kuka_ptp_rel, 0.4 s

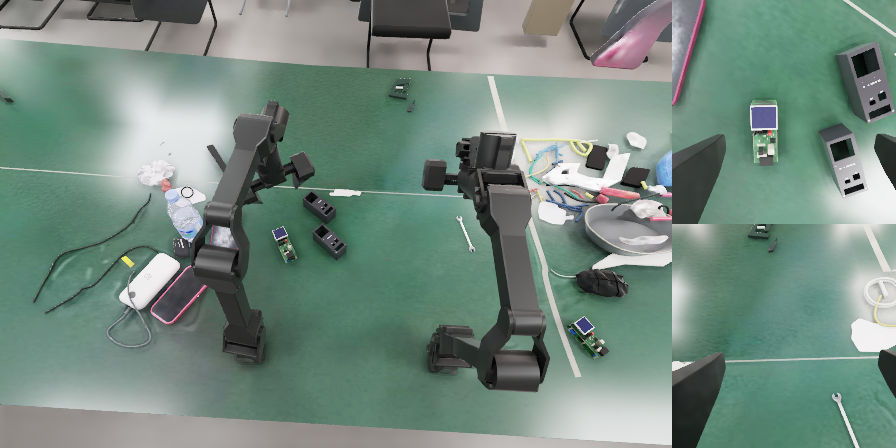R joints 0 70 74 -43 1 1, 355 -231 286, 78 -1 -63, -1 -100 0, 86. L joints -8 101 100 -83 0 -36, 336 185 187, 11 -2 -99, 48 -87 6, 86. Camera -157 24 921, 49 2 -87, 5 -100 1

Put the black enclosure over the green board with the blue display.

L: PTP_REL {A1 -7.77, A2 9.51, A3 1.70, A4 7.23, A5 -6.13, A6 -18.03}
